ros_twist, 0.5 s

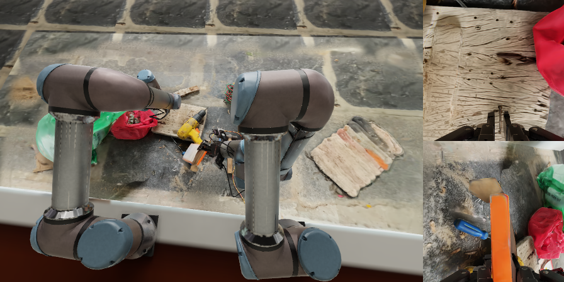R 382 67 186, 20 69 -70, 36 61 70, 27. L 688 314 58, -1 -12 -99, 9 99 -12, 13. Camera 91 -6 1067, 36 2 -93, 4 -100 -1

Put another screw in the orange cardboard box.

right_twist: {linear: {x: 0.000, y: 0.000, z: 0.000}, angular: {x: 0.00, y: 0.00, z: 0.00}}
right_gripper: {position: 0.000}
left_twist: {linear: {x: 0.002, y: 0.002, z: -0.014}, angular: {x: 0.00, y: 0.00, z: 0.00}}
left_gripper: {position: 0.014}
